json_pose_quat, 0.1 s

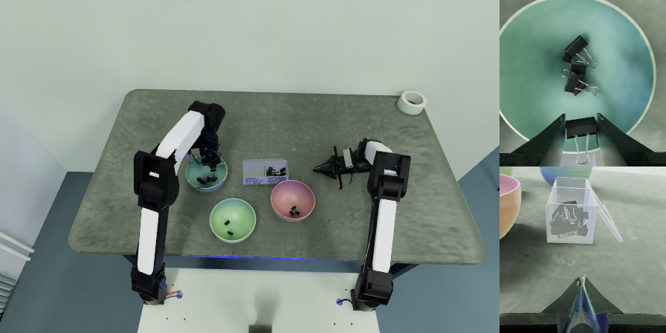R 444 -209 27, 1 97 -25, 100 1 7, 0. L 408 169 100, -2 1 -100, 98 20 -1, 25. Camera -162 34 922, 56 0 -83, 2 -100 1
{"right": {"position": [0.444, -0.209, 0.027], "rotation": [0.416, -0.542, -0.575, -0.450], "gripper": 0.000}, "left": {"position": [0.408, 0.169, 0.100], "rotation": [0.009, -0.633, -0.774, 0.002], "gripper": 0.025}}

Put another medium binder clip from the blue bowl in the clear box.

{"left": {"position": [0.408, 0.167, 0.103], "rotation": [0.005, -0.634, -0.773, 0.001], "gripper": 0.000}}
